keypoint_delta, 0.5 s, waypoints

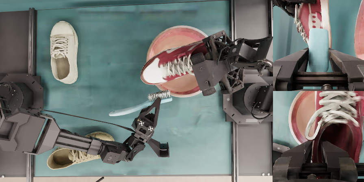R 201 584 90, -25 97 2, -37 -11 92, 11. L 71 638 -11, 50 -20 84, 11 98 17, 30. Camera 854, 0 100 3, 100 0 0

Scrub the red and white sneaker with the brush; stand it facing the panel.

R501504504497499512506502491 L497479503499500495506559511
